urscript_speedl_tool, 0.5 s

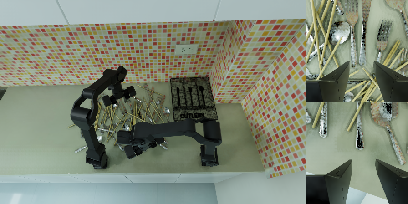R -61 815 241, 0 100 8, 90 -3 43, 34. L -212 817 516, -2 100 0, 90 2 44, 35. Camera 896, -2 84 53, 100 3 0

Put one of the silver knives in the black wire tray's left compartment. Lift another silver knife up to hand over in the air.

speedl(in_tool([0.034, -0.002, 0.031, 0.01, -0.07, -0.02]), a=5) # right
rq_move(168) # right
speedl(in_tool([0.044, 0.010, 0.024, -0.02, -0.21, 0.02]), a=5) # left
rq_move(191) # left
